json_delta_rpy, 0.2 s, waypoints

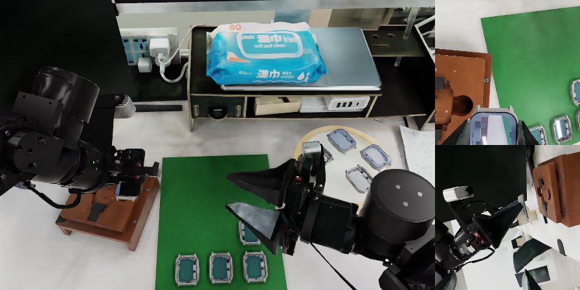R 302 -15 186, 43 90 -11, -23 -1 -97, 48. L 364 137 133, 36 -31 -88, -24 -94 23, 36. Camera 72 19 604, 59 -3 -80, -5 -100 0

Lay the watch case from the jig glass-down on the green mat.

{"right": {"position": {"x": 0.1, "y": 0.1, "z": 0.0}}, "left": {"position": {"x": -15.7, "y": -30.3, "z": 16.2}, "rotation": {"roll": -8.6, "pitch": 3.3, "yaw": 1.8}, "grip": 0.29}}
